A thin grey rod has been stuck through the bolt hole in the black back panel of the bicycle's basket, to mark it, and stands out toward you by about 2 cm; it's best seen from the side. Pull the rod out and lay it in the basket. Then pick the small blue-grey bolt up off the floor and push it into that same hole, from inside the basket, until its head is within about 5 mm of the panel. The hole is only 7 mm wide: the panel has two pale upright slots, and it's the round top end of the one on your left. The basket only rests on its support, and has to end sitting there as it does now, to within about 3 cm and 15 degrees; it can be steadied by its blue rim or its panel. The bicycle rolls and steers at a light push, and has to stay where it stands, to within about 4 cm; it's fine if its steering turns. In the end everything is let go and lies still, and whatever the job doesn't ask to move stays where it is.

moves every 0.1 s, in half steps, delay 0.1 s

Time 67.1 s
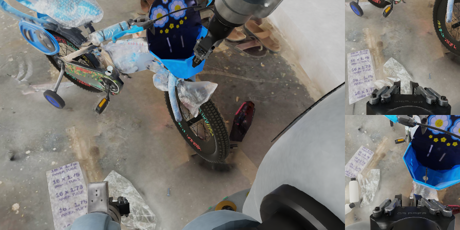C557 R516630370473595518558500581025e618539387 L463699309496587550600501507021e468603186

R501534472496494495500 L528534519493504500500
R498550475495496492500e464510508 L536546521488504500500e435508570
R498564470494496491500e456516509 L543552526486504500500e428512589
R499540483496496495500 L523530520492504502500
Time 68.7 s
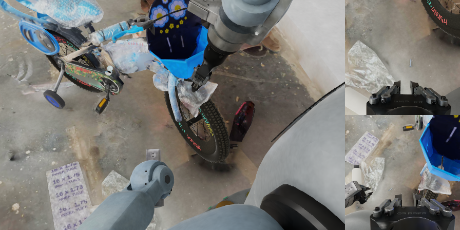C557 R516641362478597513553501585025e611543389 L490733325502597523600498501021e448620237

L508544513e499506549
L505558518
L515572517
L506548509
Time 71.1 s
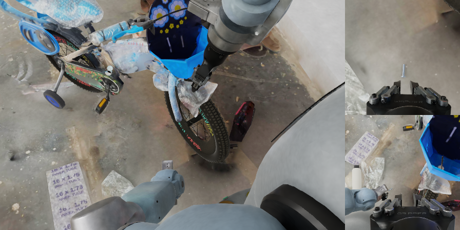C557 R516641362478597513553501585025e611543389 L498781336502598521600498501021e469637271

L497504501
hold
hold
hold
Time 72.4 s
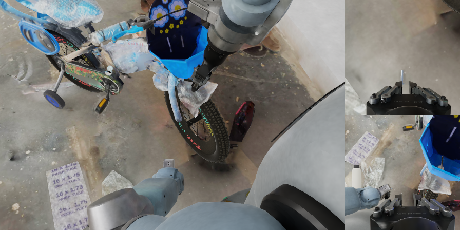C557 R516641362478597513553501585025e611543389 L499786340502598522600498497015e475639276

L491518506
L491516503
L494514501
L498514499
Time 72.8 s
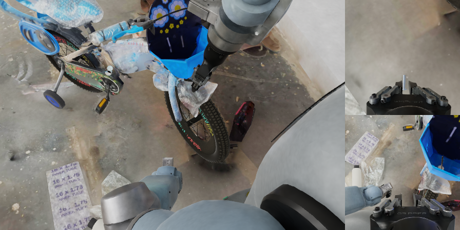C557 R516641362478597513553501585025e611543389 L498789342502598521600499496015e480640280

L498514499
L497512501
L497510498
L498508496
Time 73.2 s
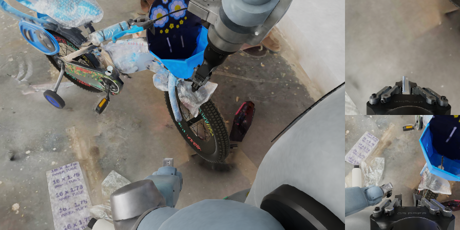C557 R516641362478597513553501585025e611543389 L498792343502598521600499496015e484641281

L498508496
L499504497
hold
hold
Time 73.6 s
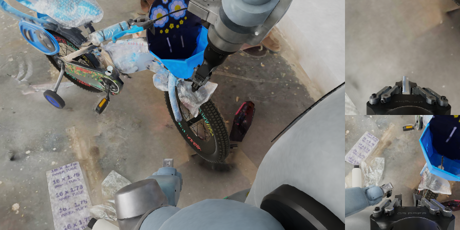C557 R516641362478597513553501585025e611543389 L498793343502598521600499496015e486641282

hold
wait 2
L501502498500500500486
L498502499500500500486
L498500499500500500493
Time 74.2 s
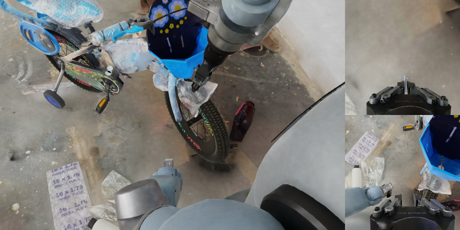C557 R516641362478597513553501585025e611543389 L498793342502598521600499496006e485641282

hold
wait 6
L499466494
L499434487
L505412492503498495496
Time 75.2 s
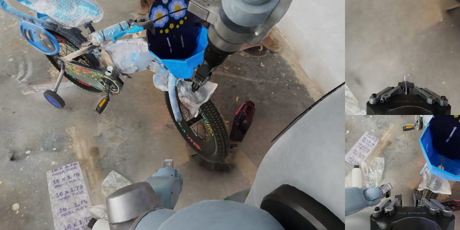C557 R516641362478597513553501585025e611543389 L496789340500598520600500497005e480639279

L522406500505496489496
L523398501508490477496
L512394500511484469496
L500392500511480469496e427454414
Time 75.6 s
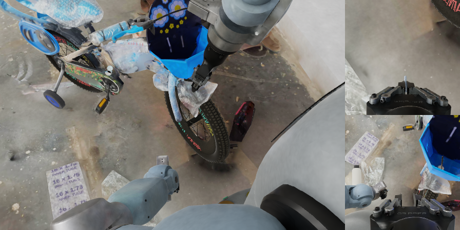C557 R516641362478597513553501585025e611543389 L497771337509597523599490503005e461632266

L506392502514480468496e442456414
L513392499513480465496
L505396492509482468496
L504394498511480469496
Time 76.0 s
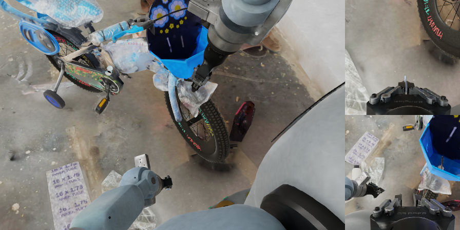C557 R516641362478597513553501585025e611543389 L497750336526591533593467515005e448622250

L503394499511480469496
L504398498511482469496
L505396503511480469496e486460434
L507404507511480469496e492468440
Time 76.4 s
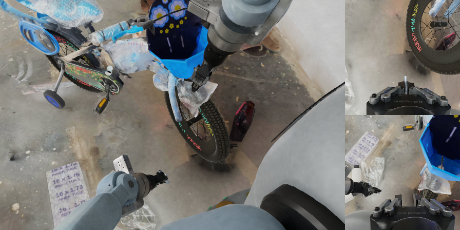C557 R516641362478597513553501585025e611543389 L496729336540580544580446525005e441612237

L509410508511480469496
L507418512511480469496
L506422513511480469496
L508426517510480471496
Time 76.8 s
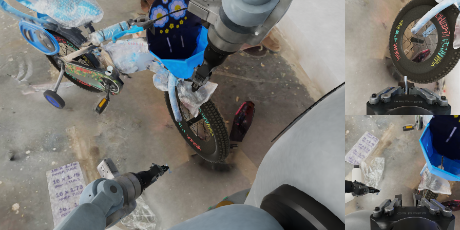C557 R516641362478597513553501585025e611543389 L498710338550566556561427531005e440605227

L508426517508480469496
L510424521509480468496
L507426522510480471496e510496471
L510426521510482471496e511500472
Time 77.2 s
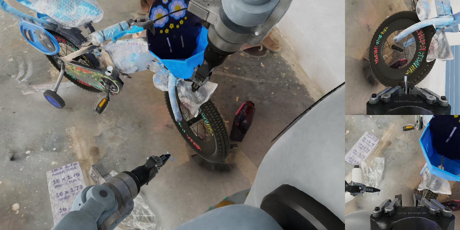C557 R516641362478597513553501585025e611543389 L499695342554550568538414533005e440602222

L513424520511480469496
L510426521511480469496
L511426519509480468496
L508426520508480469496
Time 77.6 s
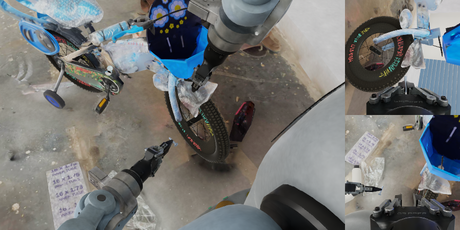C557 R516641362478597513553501585025e611543389 L501679346552532579513406530005e441601217

L511426519510482471496
L512424522511482469496
L510424521511480469496
L513430528510480471496e520524484
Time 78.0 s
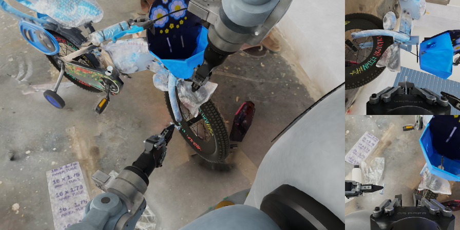C557 R516641362478597513553501585025e611543389 L502664351546516588487404524005e443601215

L519436534510482471496e525536490
L518452543507490483496
L515470543
L508474543
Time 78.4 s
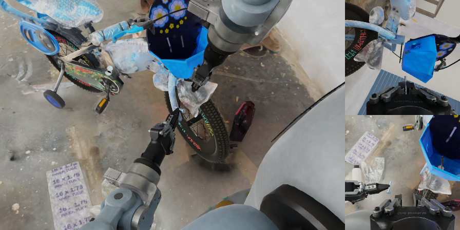C557 R516641362478597513553501585025e611543389 L505654357539506592471406518005e446606214

L504482527
L505488522
L505492525
L504490527
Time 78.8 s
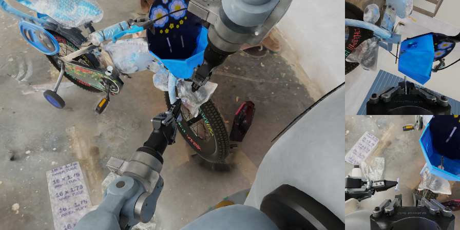C557 R516641362478597513553501585025e611543389 L507651363539505592471406518005e446609217

L500494522
L498496518e511518502
L499496516e512518500
L501496513
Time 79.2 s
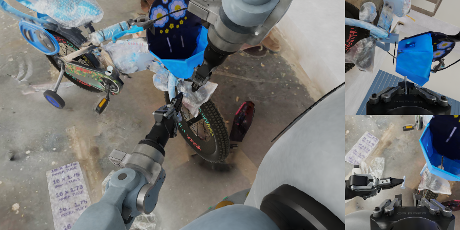C557 R516641362478597513553501585025e611543389 L507650366539505592471406517005e447612219

L501498513
L500496514
L498496511
L497498505
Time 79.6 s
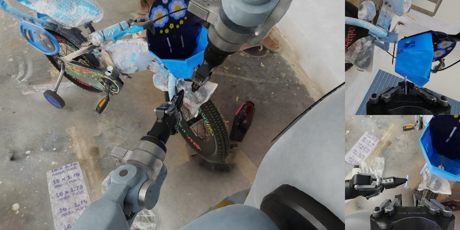C557 R516641362478597513553501585025e611543389 L508650368539505592471406517005e448614220

L495500504
L496500502
L498500503
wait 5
R496506502510504511500
R492514505517508521500
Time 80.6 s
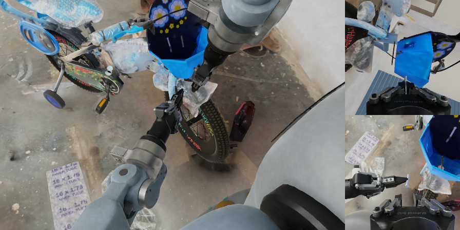C557 R515641363476596515554500584025e611543389 L508650369539505592471406517005e449614220

R500524493517506521500
R498522492516506523500
R498522492516508523500
R501524491516508523500
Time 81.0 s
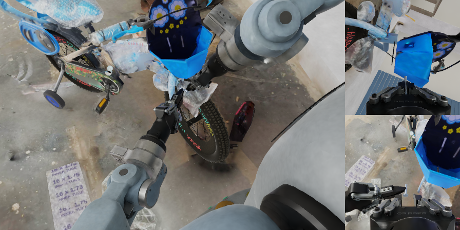C557 R512644366461587531560499580025e612548390 L508650369539505592471406517005e449614220

R503518488510502511500
R506518487506502509500
R496510499512504515500
R503518492510504514500
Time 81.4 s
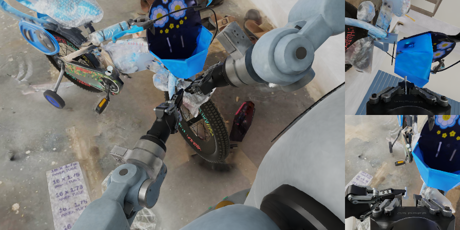C557 R511646366452578541563499577025e610554391 L508650369539505592471406517005e449614220

R500516493508504513500
R499516494510504511500e460508503
R498516496511504512500e451506502
R501510496509502508500
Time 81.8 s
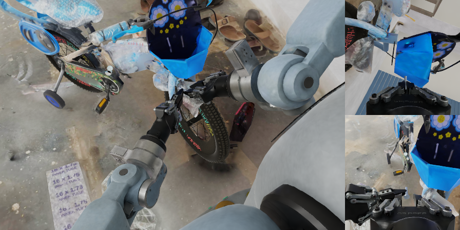C557 R511648366446569549566500575025e604558391 L508650369539505592471406517005e449614220

R503510495
R501504496
hold
hold
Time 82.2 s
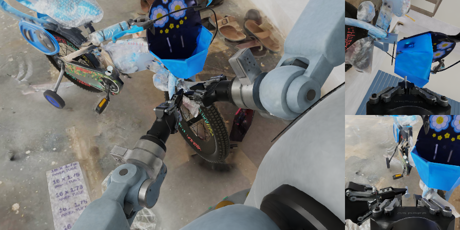C557 R511650366445566551567499574025e600559391 L508650369539505592471406517005e449614220

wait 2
R500500500500500500475
R500500500500500500475
R500500500500500500485
R500500500500500500490
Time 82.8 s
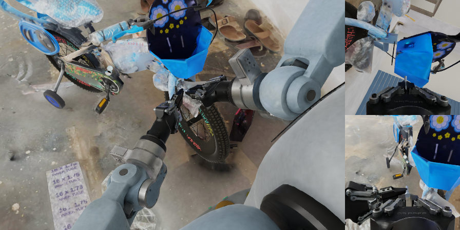C557 R511650366445566551567499574011e600559391 L508650369539505592471406517005e449614220

R500500500500500500490
R500500500500500500490
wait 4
L500500500500500500520
L500500500500500500520
L500500500500500500517
L500500500500500500505
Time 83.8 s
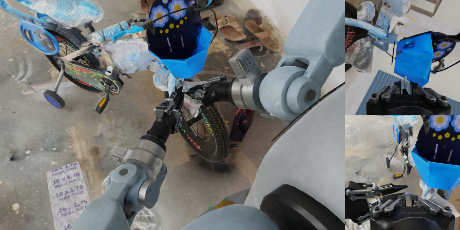C557 R511650366445566551567499574011e600559391 L508650369539505592471406517021e448614220

hold
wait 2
L490498479
L481496459
L476496449
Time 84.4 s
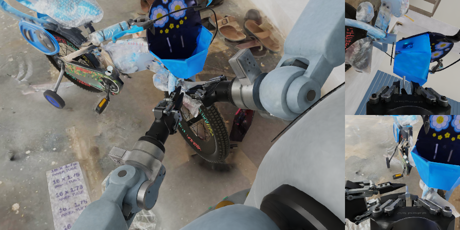C557 R511650366445566551567499574011e600559391 L506649367538504592471406516023e448612219

Re489478498 L478490450
R502456504493502496490e513438494 L471468474497508512500
R503408509489504491490 L467450500495516526500
R492374512492504495490 L459422523499518531500e476452501
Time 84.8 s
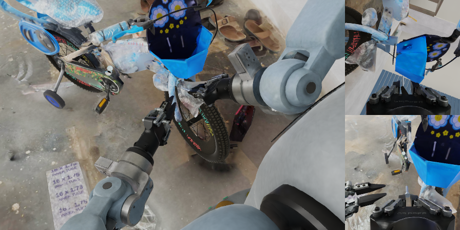C557 R513646366449571549568499573011e602553391 L501646359541509591477405520023e444602213

R493376510492504495490 L459420530499518531500e481464507
R489408531496510499490 L461424530499518528500
R485436552499514504490e518444483 L463428528499516528500
R493468548500514500490e504452483 L471446522500512522500
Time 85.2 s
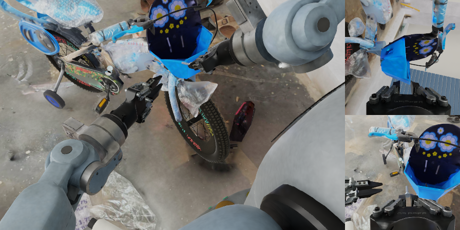C557 R512626370454575547571500570011e611540388 L493633365550521584500403524023e439594215

R490494556507514504490 L485472512501504510500
R487522561510516507490 L496496502
R492540564508520505490
R490540563508518505490e456500502 L502502497
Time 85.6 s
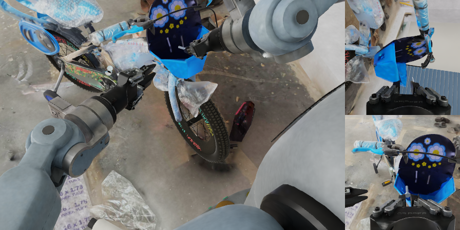C557 R509626381456571555578500562011e609537387 L491627367551524583507403524023e438593217

R490540563508518505490e454496501
R492532559510516507490
R496524543507512504490
R496524531503506502490
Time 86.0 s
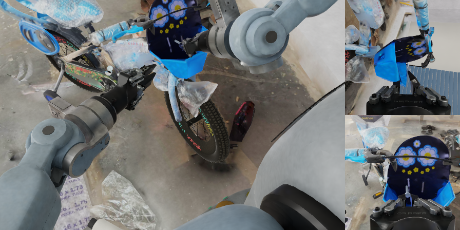C557 R507633392460565564585500553011e601538388 L491627367551524582507403524023e438592217

R491520528502504501490e478496497
R494520524e476492496
R492510523503504502490
R494508520
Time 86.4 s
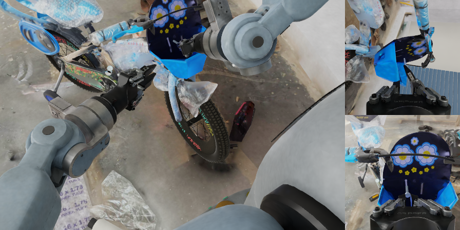C557 R505637397461564566586500551011e598539388 L491627367551524582507403524023e438592217

R497512512
R496510509 Le504510498
R495510508 Le504510498
R495508508
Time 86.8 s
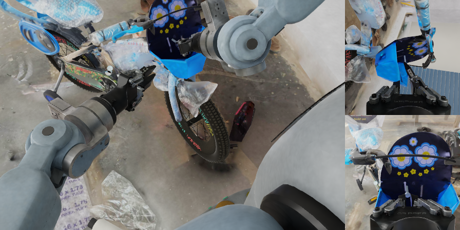C557 R504638400461564567587501550011e597540388 L490628367551525582507403525023e438593217

R496508509
R497506508
R499504504
hold
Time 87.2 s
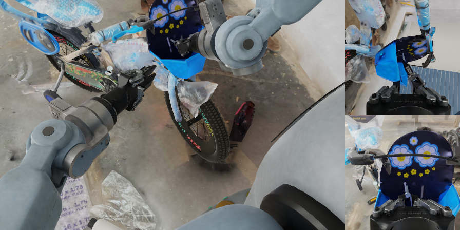C557 R504640401461564567587501550011e596541388 L491628367551524582507403524023e438593217

hold
hold
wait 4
R494500506
R492502509
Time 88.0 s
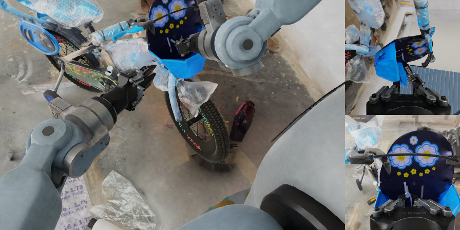C557 R504640401461564567587501550011e596541388 L491628367551524582507403524023e438593217

R492502509501502498490
R491504506
R488504507
R492504509500502500490
